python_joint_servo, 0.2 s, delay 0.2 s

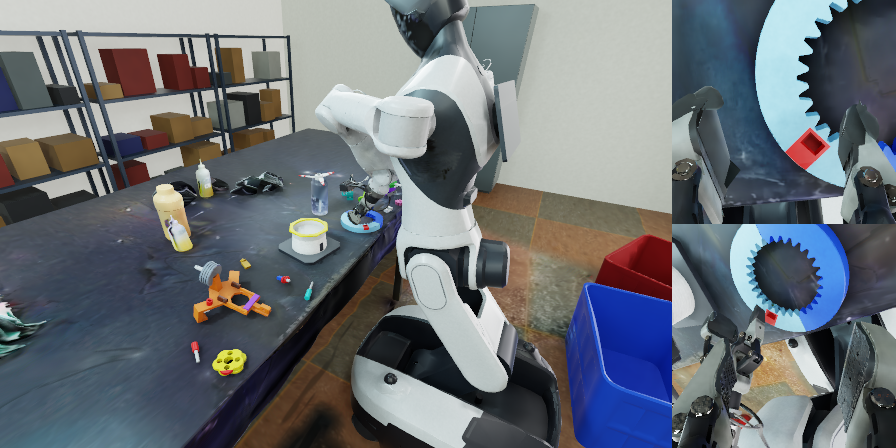R joints -49 10 43 -133 59 46 24, 303 -278 215, 27 32 -91, -48 -78 -41, 62. L joints 168 115 -135 -95 -118 38 49, 287 -92 64, 50 -5 -86, -10 -100 0, 63. Camera -279 985 684, 46 -75 -47, -85 -53 0
right.servo_j([-0.863, 0.171, 0.751, -2.327, 1.029, 0.798, 0.424])
right.gripper.move(0.062)
left.servo_j([2.925, 2.006, -2.361, -1.653, -2.059, 0.662, 0.859])
left.gripper.move(0.063)

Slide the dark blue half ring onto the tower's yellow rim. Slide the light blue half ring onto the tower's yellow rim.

right.servo_j([-0.886, -0.059, 0.764, -2.333, 0.870, 0.963, 0.506])
right.gripper.move(0.061)
left.servo_j([2.921, 2.008, -2.358, -1.653, -2.062, 0.659, 0.857])
left.gripper.move(0.062)
